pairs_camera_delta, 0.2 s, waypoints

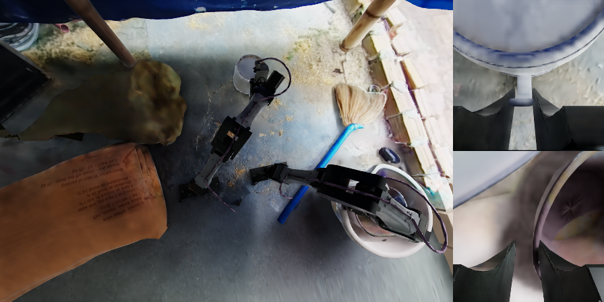R 570 233 660, 25 -18 95, 96 20 -21, 28. L 144 -319 785, -14 -62 77, 99 -13 8, 22. Camera 784, 6 -14 -99

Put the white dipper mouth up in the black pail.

R: position x=-5 y=-20 z=-68 rotation rx=+2.3 ry=+2.6 rz=+5.8 grip=-1 | L: position x=+46 y=+15 z=-55 rotation rx=-1.0 ry=+11.7 rz=+2.9 grip=-22
